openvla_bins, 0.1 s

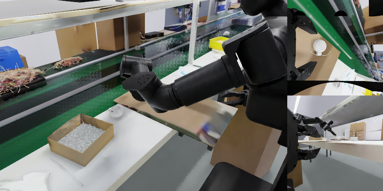R 444 25 1189, -100 7 1, 7 87 49, 44. L -11 -56 1205, 6 27 96, 100 5 -8, 105. Camera 610, 0 -87 -49

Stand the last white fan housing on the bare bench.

128 128 128 128 128 128 102 127 130 135 128 127 128 250
